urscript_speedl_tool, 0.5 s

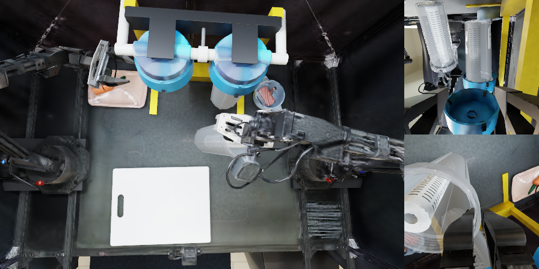R 93 578 90, -34 94 9, -91 -35 20, 7. L -198 674 297, 98 0 -22, 22 -1 98, 60. Camera 856, 5 99 14, 100 -5 0

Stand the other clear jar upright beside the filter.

speedl(in_tool([0.001, 0.085, 0.045, 0.29, 0.00, 0.00]), a=5) # right
rq_move(253) # right
speedl(in_tool([0.000, 0.000, 0.000, 0.00, 0.00, 0.00]), a=5) # left
rq_move(0) # left
